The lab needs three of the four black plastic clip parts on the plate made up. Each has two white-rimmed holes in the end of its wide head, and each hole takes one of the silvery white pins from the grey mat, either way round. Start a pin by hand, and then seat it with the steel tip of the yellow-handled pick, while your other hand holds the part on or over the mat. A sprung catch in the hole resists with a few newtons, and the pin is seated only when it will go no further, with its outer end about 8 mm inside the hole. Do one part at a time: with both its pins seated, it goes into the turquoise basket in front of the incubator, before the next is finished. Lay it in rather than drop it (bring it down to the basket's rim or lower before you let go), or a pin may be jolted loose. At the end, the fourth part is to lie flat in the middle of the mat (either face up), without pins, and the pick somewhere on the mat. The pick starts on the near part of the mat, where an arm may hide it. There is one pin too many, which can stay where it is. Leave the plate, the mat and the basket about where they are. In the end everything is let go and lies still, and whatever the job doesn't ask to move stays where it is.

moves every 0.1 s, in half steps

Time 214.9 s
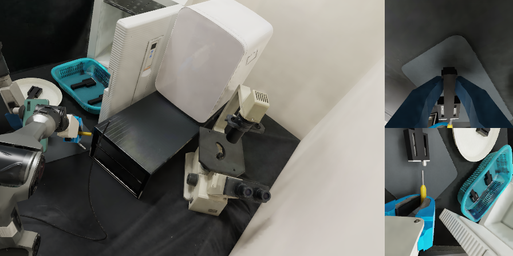C541 R465705431509582556489445583011 L423708423534592479487526596015

R491498508500496498500 L494502499
R485498505 L496502499
R485498505500494498500 L496502499
R486500503 L496502499
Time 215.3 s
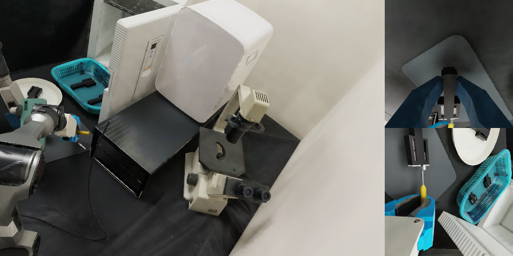C541 R463704432508582556487445582011 L423708423534592479487526596015

R490502502500496498500 L496502499
R490502502 L496502499
R490502502 L496502499
R490502502
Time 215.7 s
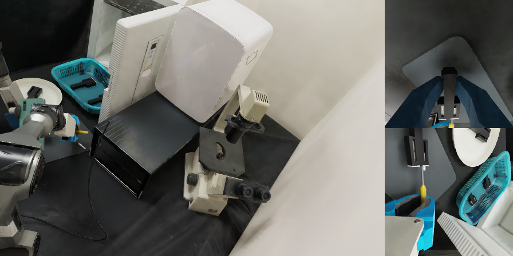C541 R462704432508582557486445582011 L422708423534592479487527596015

R492502501
R494502503
R494502503
R494502503
R494502501
R494502503
R494502503
R494502503
R496502503
R496502503
R496500503
R496500503
R493500503500496500500
R489502504
